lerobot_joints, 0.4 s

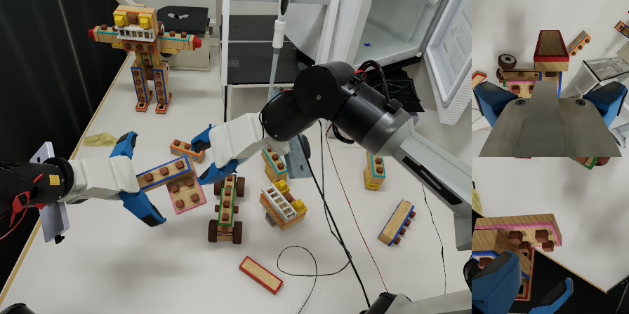R joints 38 77 -79 13 67 -115, 254 13 245, 29 52 -80, -87 -22 -45, 47. L joints -32 53 -49 -2 52 2, 251 116 199, 54 -40 -74, 83 36 42, 29. Camera -136 -16 705, 66 -5 -75, -3 -100 5
{"right_j1.pos": 37.9, "right_j2.pos": 77.3, "right_j3.pos": -79.3, "right_j4.pos": 13.1, "right_j5.pos": 67.0, "right_j6.pos": -114.9, "right_grip.pos": 33, "left_j1.pos": -31.8, "left_j2.pos": 52.8, "left_j3.pos": -48.8, "left_j4.pos": -2.0, "left_j5.pos": 51.9, "left_j6.pos": 2.0, "left_grip.pos": 20}

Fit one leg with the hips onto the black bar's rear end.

{"right_j1.pos": 39.9, "right_j2.pos": 78.5, "right_j3.pos": -78.5, "right_j4.pos": 14.8, "right_j5.pos": 65.6, "right_j6.pos": -116.4, "right_grip.pos": 33, "left_j1.pos": -33.8, "left_j2.pos": 52.7, "left_j3.pos": -47.5, "left_j4.pos": -1.1, "left_j5.pos": 51.7, "left_j6.pos": 4.0, "left_grip.pos": 0}
